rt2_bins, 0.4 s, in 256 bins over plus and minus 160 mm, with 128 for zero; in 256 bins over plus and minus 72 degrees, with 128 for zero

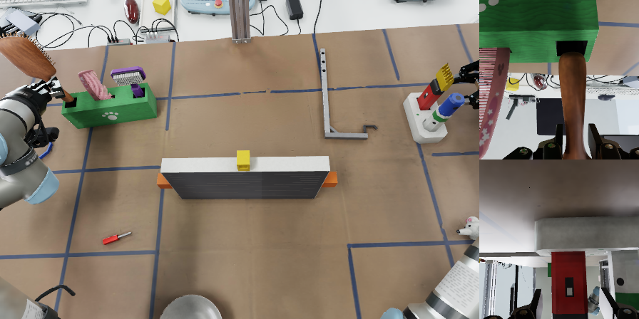R 701 -563 86, -1 94 -35, -100 -1 1, 58. L 728 507 186, 87 9 -49, -10 99 1, 27. Camera 203 -18 813, 41 4 -91, -2 -100 -6

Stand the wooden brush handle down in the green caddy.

0 128 128 128 128 128 128 86 133 128 93 128 128 128 255
